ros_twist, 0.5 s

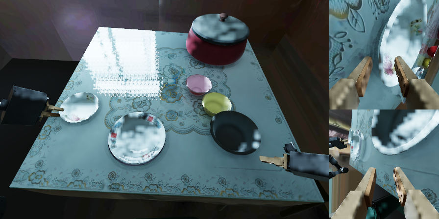R 371 -314 102, 39 72 -58, 7 -65 -76, 20. L 599 396 37, 30 -63 -71, 33 -63 70, 24. Base. Head -2 54. Camera 234 -3 557, 58 -3 -81, -3 -100 2

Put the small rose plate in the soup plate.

right_twist: {linear: {x: 0.000, y: 0.000, z: 0.000}, angular: {x: 0.00, y: 0.00, z: 0.00}}
right_gripper: {position: 0.019}
left_twist: {linear: {x: 0.005, y: -0.014, z: -0.015}, angular: {x: 0.00, y: 0.00, z: -0.01}}
left_gripper: {position: 0.024}
cmd_vel: {linear: {x: 0.000, y: 0.000}, angular: {z: 0.000}}
head: {pan: 0.00, tilt: 0.00}
